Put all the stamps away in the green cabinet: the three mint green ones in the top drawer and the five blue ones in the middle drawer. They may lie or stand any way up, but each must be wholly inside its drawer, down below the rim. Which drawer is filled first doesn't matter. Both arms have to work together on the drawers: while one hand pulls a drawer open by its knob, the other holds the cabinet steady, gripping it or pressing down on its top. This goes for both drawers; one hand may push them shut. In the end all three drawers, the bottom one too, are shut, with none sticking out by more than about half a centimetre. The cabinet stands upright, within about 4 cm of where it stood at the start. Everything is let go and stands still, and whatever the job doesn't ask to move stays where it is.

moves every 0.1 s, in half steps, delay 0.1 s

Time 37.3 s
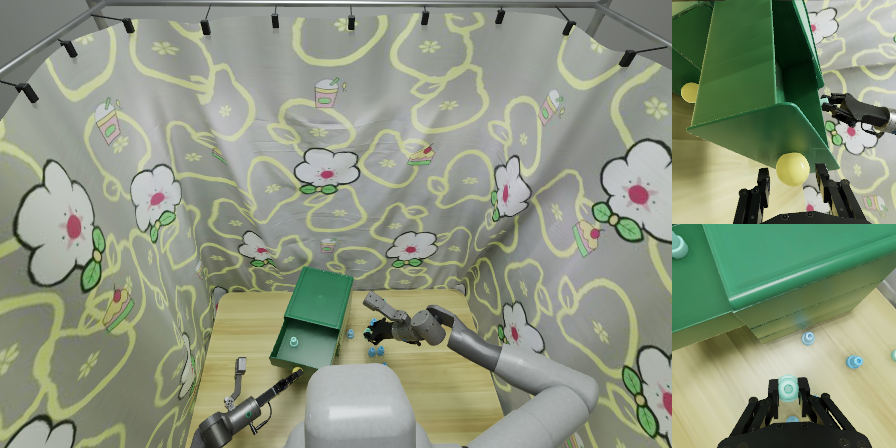C548 R526758367447578533554501584018e629696305 L476766339575521563533406491045e420733220

R437452475
R439460479500498498490
R437462481
R431468487500500498490
R429476489e446484556
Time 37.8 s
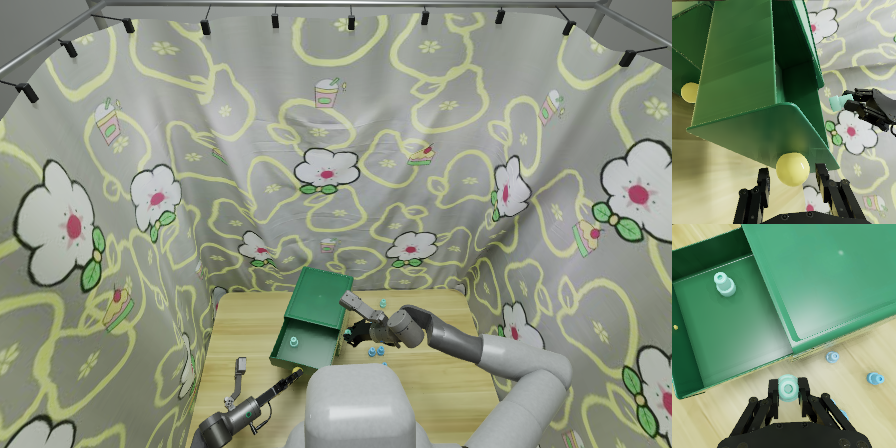C548 R508748361449579533555501583018e619697317 L476766339575521563533406491045e420733220

R428490495e442482555
R432500501502500498490
R432512501
R432516501500500498490
R436528501
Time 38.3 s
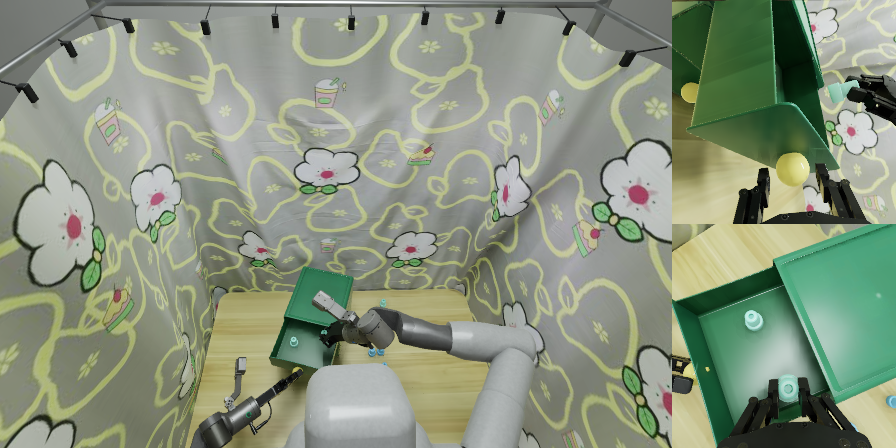C548 R492749361450580534556500583018e606697328 L476766339575521563533406491045e420733220

R436534503498502498490
R464524502
R474526499
R476534503
R474536497
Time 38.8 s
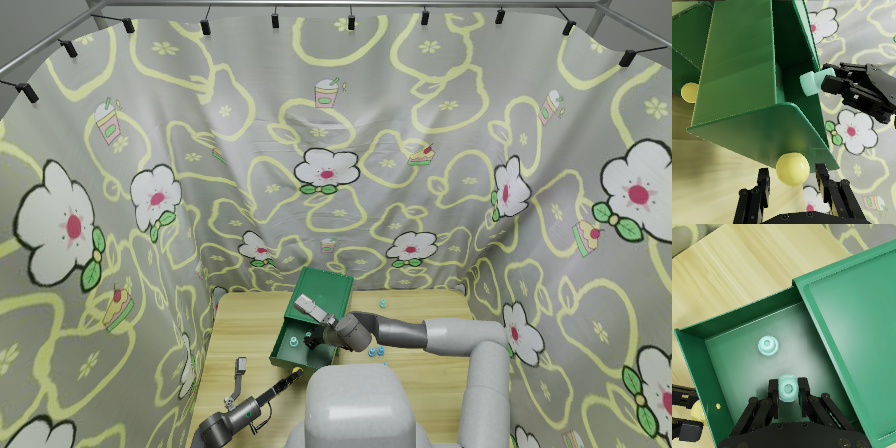C548 R482757362451580534557500582018e595700332 L476766339575521563533406491045e420733220

R484520499
R494518498
R498522500
R498524498
R498518500
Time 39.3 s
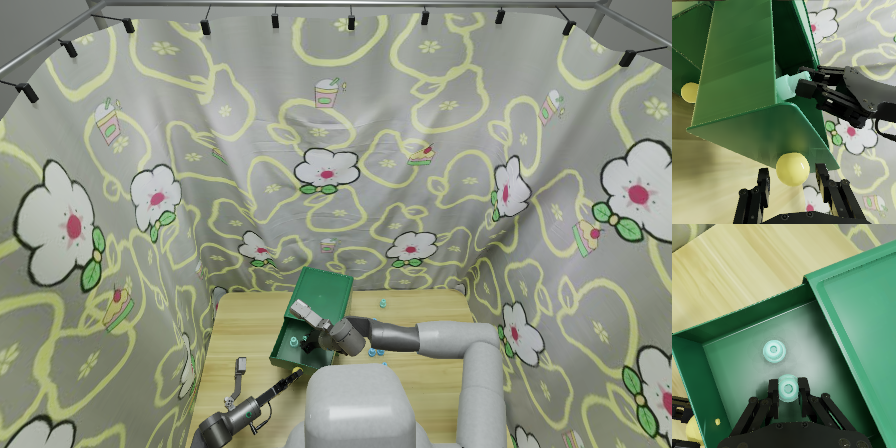C548 R480763362451581534557500583018e592703333 L476766339575521563533406491045e420733220

R498514500
R498514500
R498514498
R498514498498500498490
R498510500498500498514
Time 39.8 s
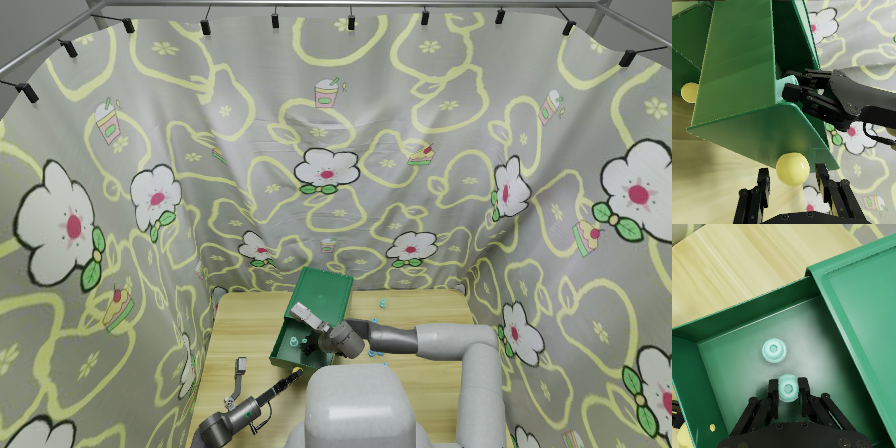C548 R479766362452581533557500582018e592705333 L476766339575521563533406491045e420733220

R500504500500500500513
R500502500500500500510
hold
hold
hold
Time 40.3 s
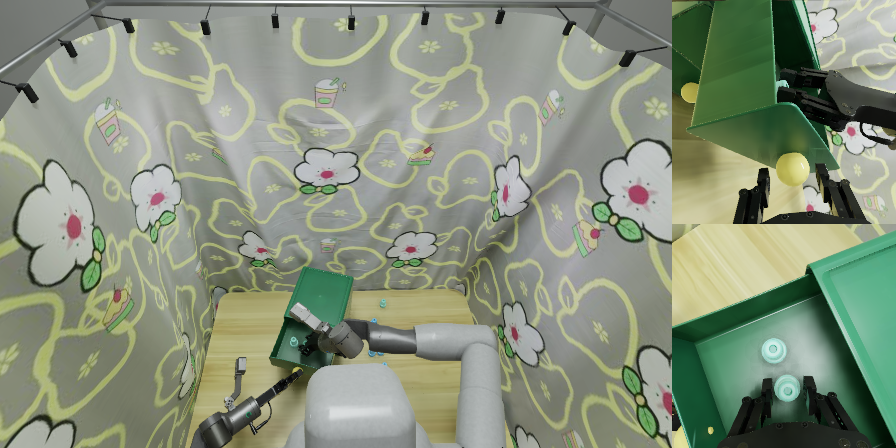C548 R479766362452581533557500582029e592704333 L476766339575521563533406491045e420733220

hold
R500472500
R502444500500502500500
R523424511504504502509
R545424516504506502509
R557442523504508502505
R557458525504506502500
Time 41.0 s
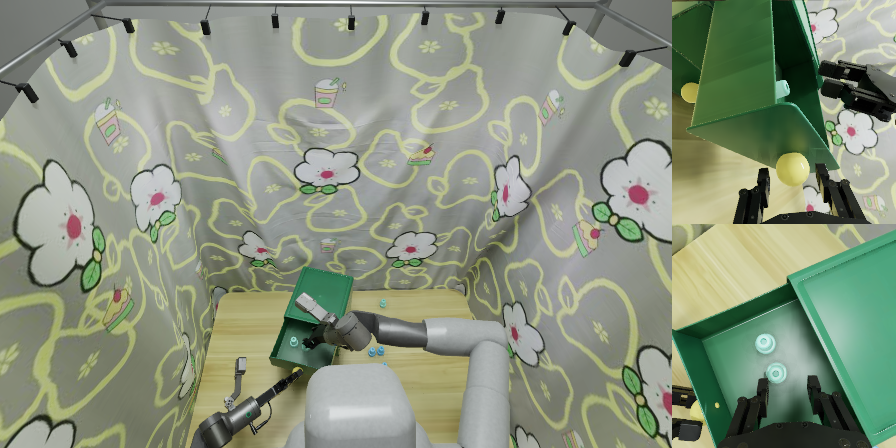C548 R487751364453581536560500580037e598699331 L476766339575521563533406491045e420733220

R559476527502506502500
R560482533502506502500
R562490535
R562492535502506502500
R564498537502508502500
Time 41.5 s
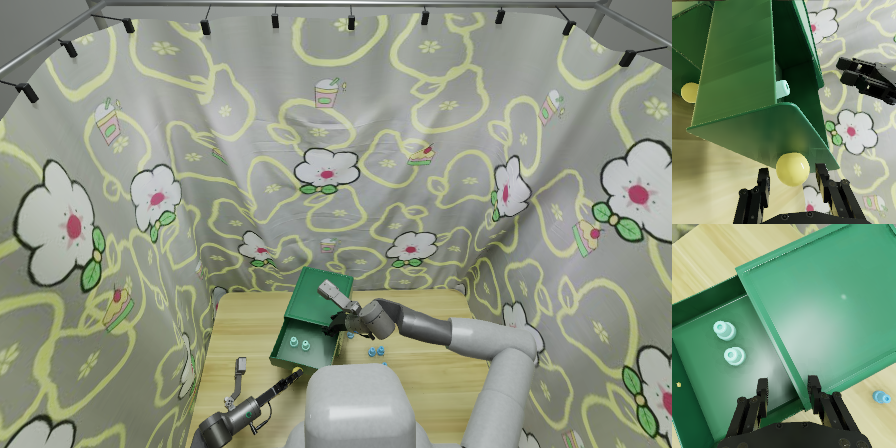C548 R502748372453579538564500577037e610695325 L476766339575521563533406491045e420733220

R562504535502506500500
R560508537502508500500
R560512539502508502500e531486475
R556520542500508502500e527488477
R558522545502508500500
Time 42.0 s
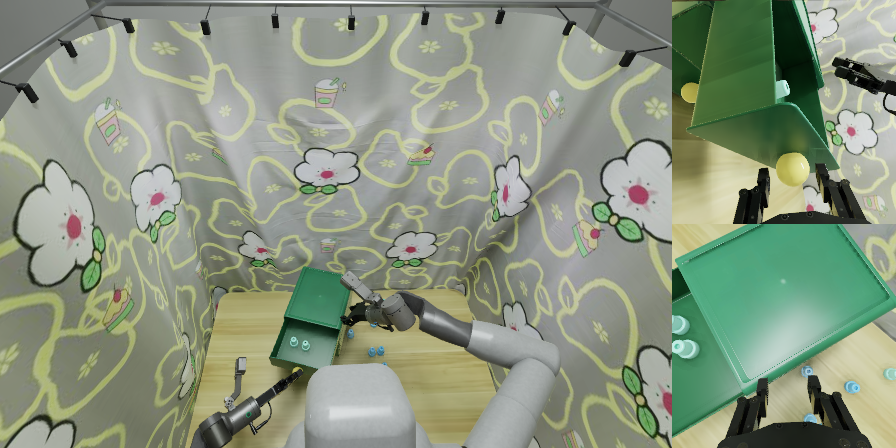C548 R518751383454578543568500573037e619695318 L476766339575521563533406491045e420733220

R550528544502506500500
R548536540500508500500
R544540540500508502500
R542542542500506502500
R542546542500508500500
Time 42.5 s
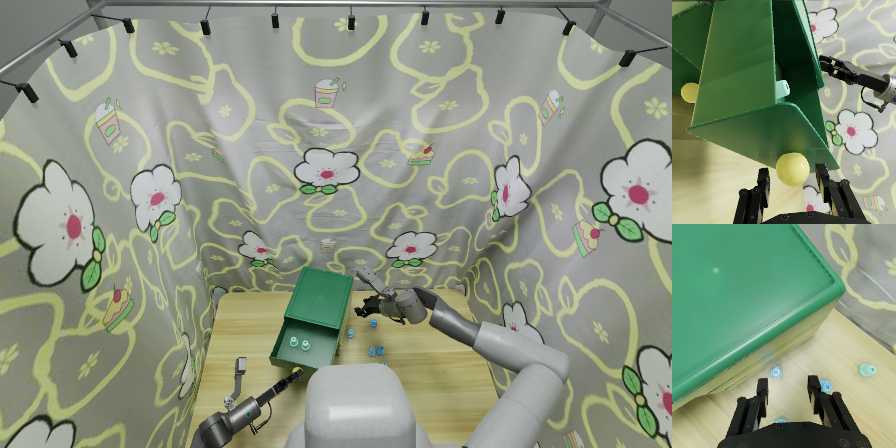C548 R528759392455577545571500570037e621696315 L476766339575521563533406491045e420733220

R540546542500508500500
R536546538500506500500
R536546540500506500500
R534546541500506502500
R536548540502506502500
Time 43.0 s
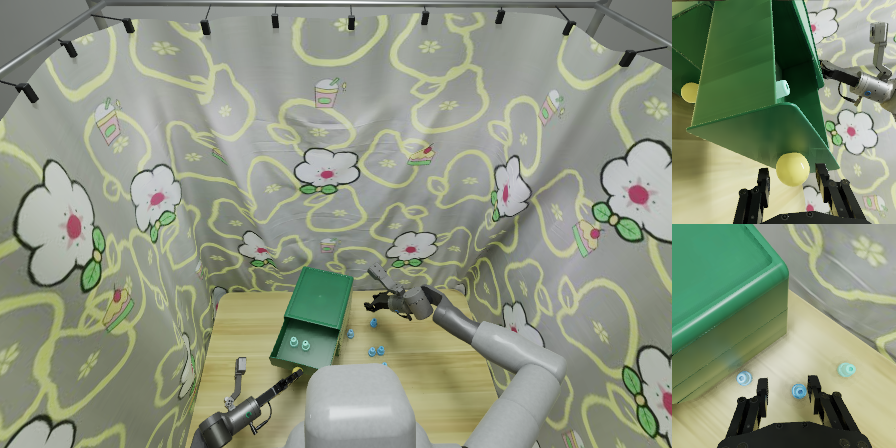C548 R538771404457576549575500566037e620699316 L476766339575521563533406491045e420733220

R536550540502506500500
R534550539500506500500
R532548539500506500500
R534550541500506500500
R534550539500506500500
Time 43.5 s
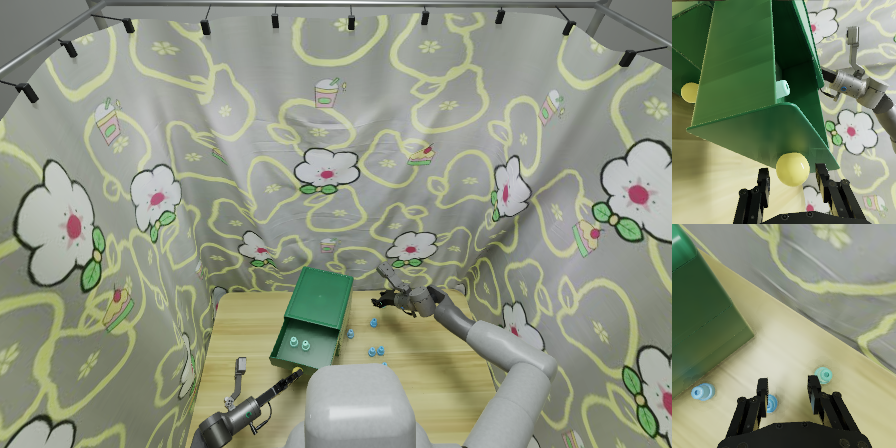C548 R545782414459575551578500562037e617703318 L476766339575521563533406491045e420733220

R534552539500506500500
R519532521
R517530515
R515532521502502500500
R519536519
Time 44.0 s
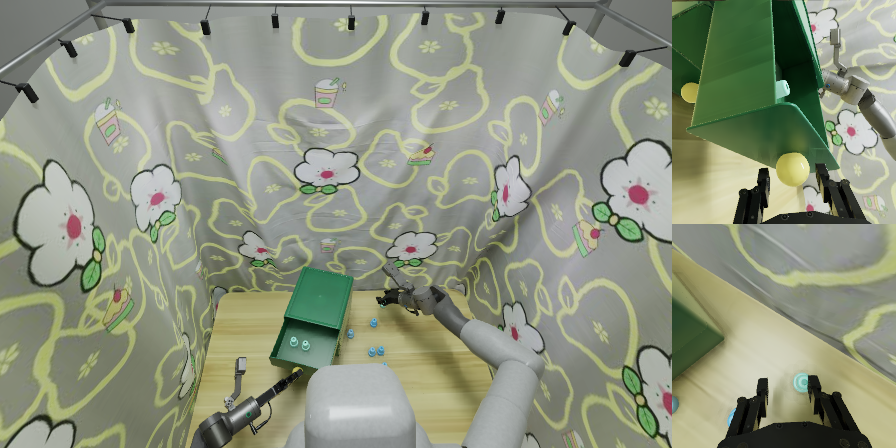C548 R551791421460575553580500560037e612706321 L476766339575521563533406491045e420733220

R508522510500502500500
R506518506
R504520506
R504522504500502500500
R502518502
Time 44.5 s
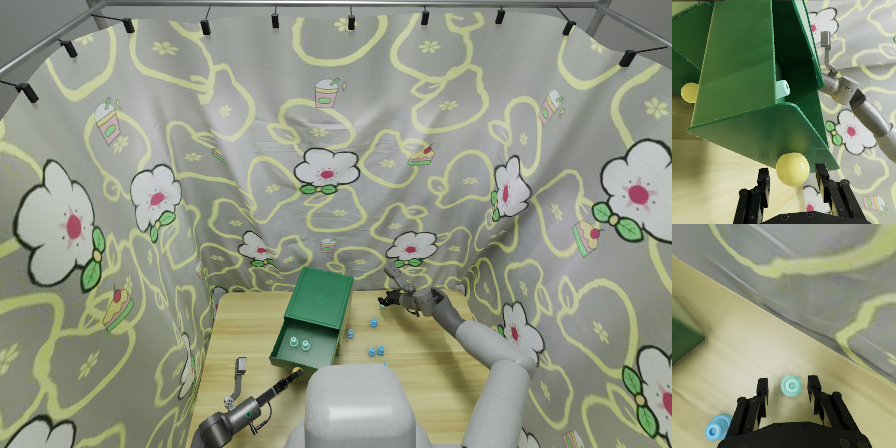C548 R553797423461575554581500559037e609709322 L476766339575521563533406491045e420733220

R502516502
R502514504
R504514504
R504514502500502500500
R502510502
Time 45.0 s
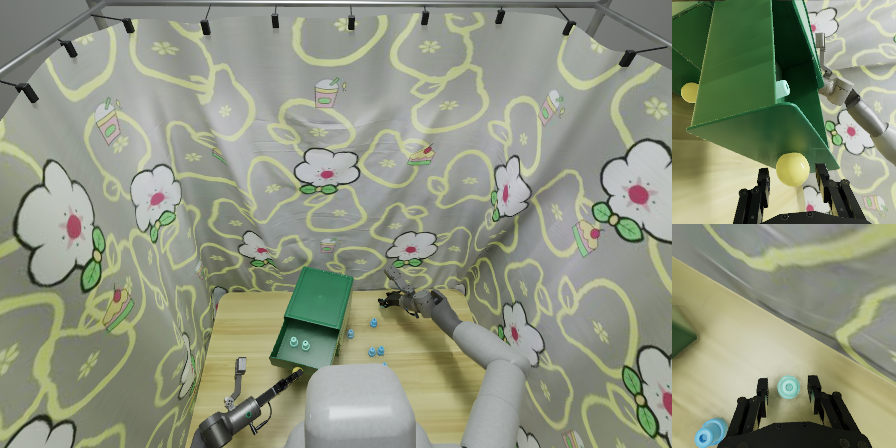C548 R553800424461575554581500558037e607711323 L476766339575521563533406491045e420733220

hold
hold
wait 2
R500514500
R498532500
R500538498
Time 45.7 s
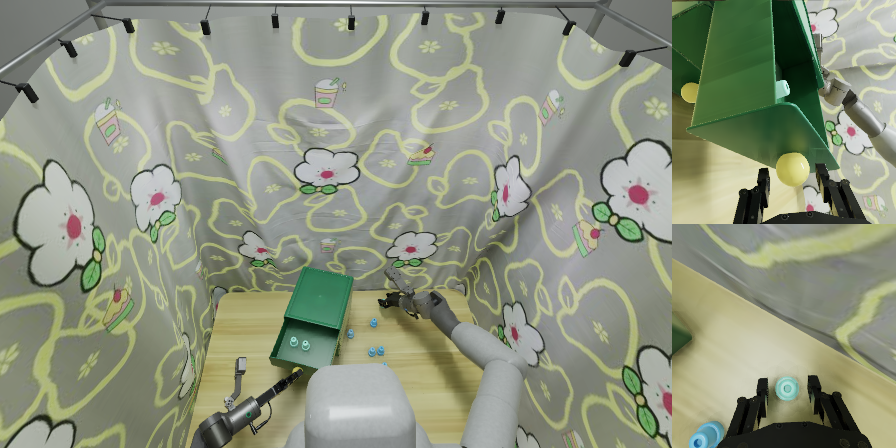C548 R553804424461574554582500558037e605713323 L476766339575521563533406491045e420733220

R500532498
R502516500500500500462
R500506498500500500462
R502502500500500500476
R502502500500500500483
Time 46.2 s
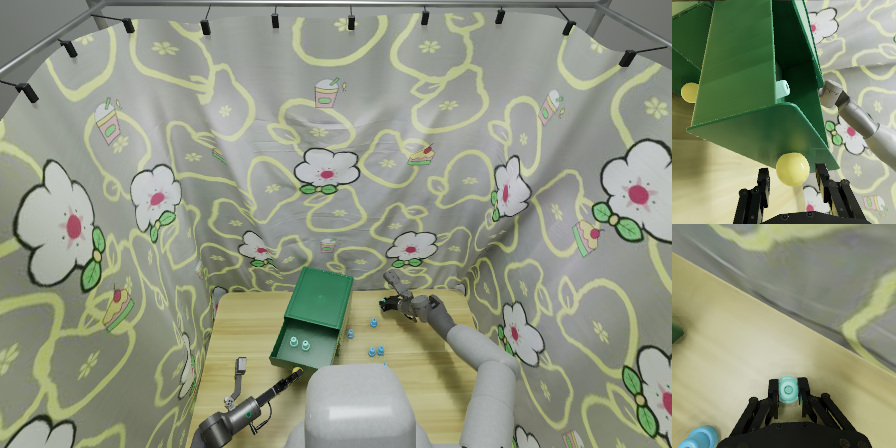C548 R553807424461574554582501558018e603715323 L476766339575521563533406491045e420733220

R502502500500500500483
R500502498500500498483
R500470496
R498440494
R490404496
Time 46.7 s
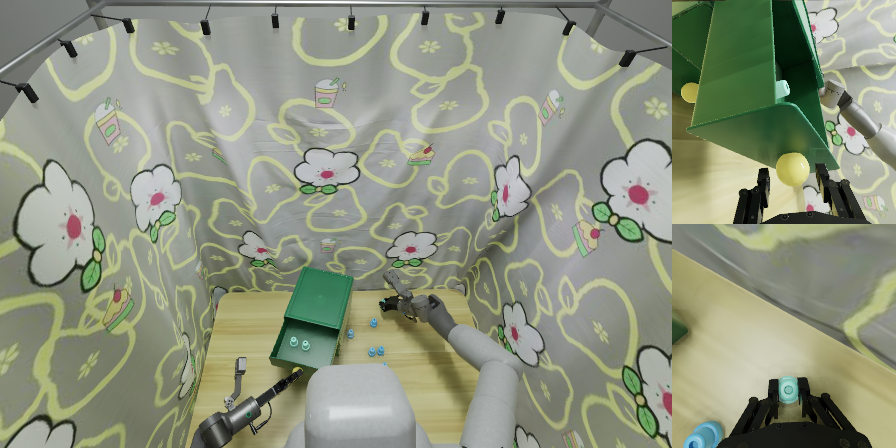C548 R553802423462575554582500558018e606713323 L476766339575521563533406491045e420733220

R479392489
R484430493
R494474498
hold
hold
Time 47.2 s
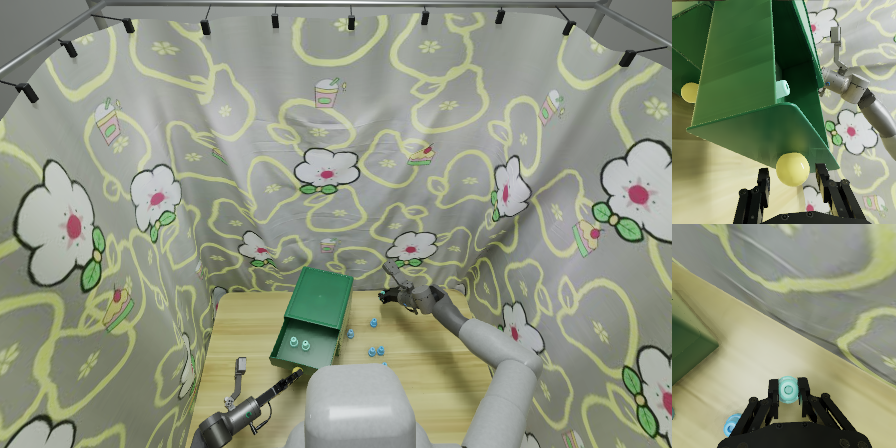C548 R550788422461574554582500558018e613706320 L476766339575521563533406491045e420733220

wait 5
R487482483500496500490
R474462463
R457440444500492500490
R447430432500488500490
R443424430500486500490
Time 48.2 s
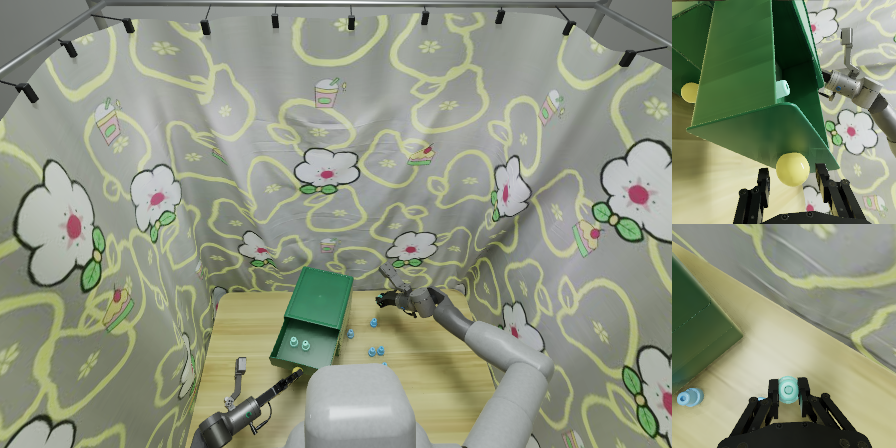C548 R542777408459576551578500563018e618701317 L476766339575521563533406491045e420733220

R445424430500486500490
R445422430500484500490
R445424430500484498490
R445424432500484498490
R443426430500484498490
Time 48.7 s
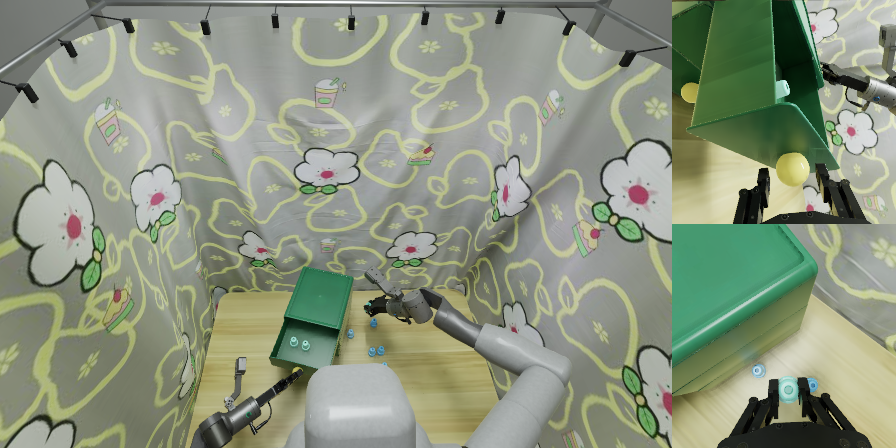C548 R528759389454578543569500572018e622695314 L476766339575521563533406491045e420733220

R449434440500486498490
R452442446500486500490
R456452454502488500490
R456458456502488500490
R454466456500488498490
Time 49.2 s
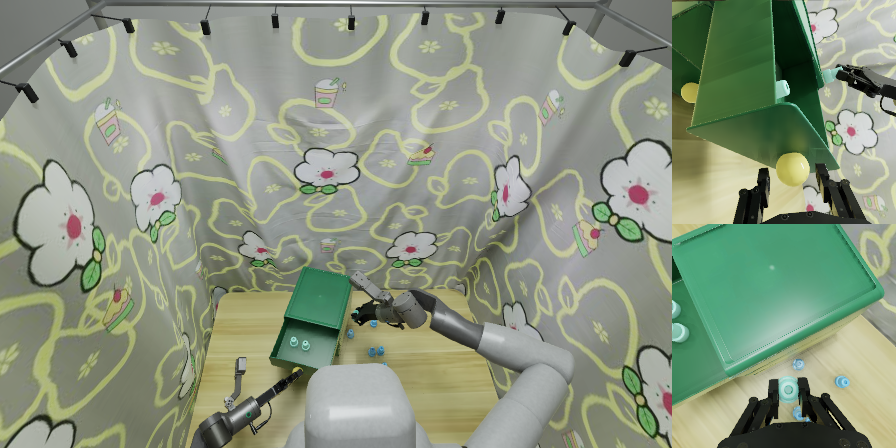C548 R518748377451579538561500579018e622692316 L476766339575521563533406491045e420733220

R452470458500488498490
R446480458500488500490
R444490460500488500490
R442502461500488498490e467482529
R442510463500490498490e463482532
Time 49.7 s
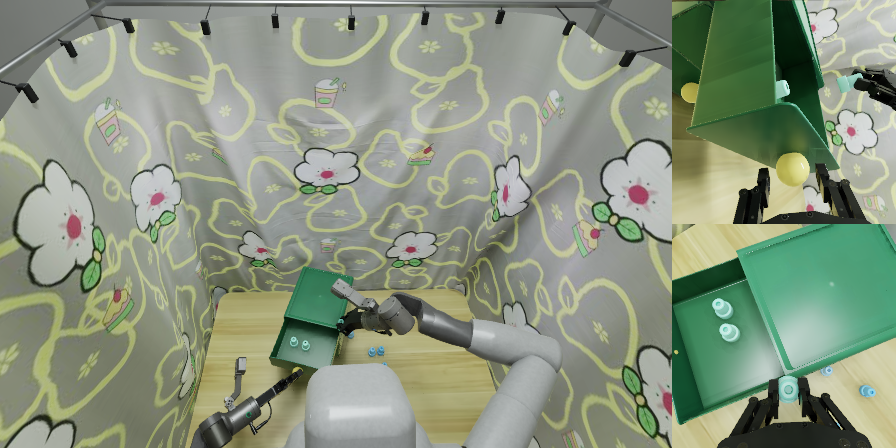C548 R503745365449580532553500585018e615691322 L476766339575521563533406491045e420733220

R444520466500490498490
R444528466498490500490
R449538470498490500490
R453544474498490498490
R473528483
